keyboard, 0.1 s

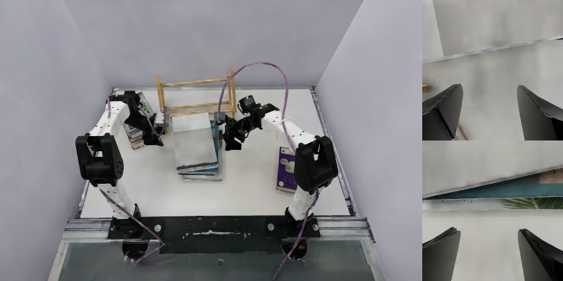R 62 814 495, -71 71 1, 5 4 100, 57. L -207 809 510, 73 69 -1, -1 0 -100, 58. Camera 956, 0 85 52, 100 0 0

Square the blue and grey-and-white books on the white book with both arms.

-
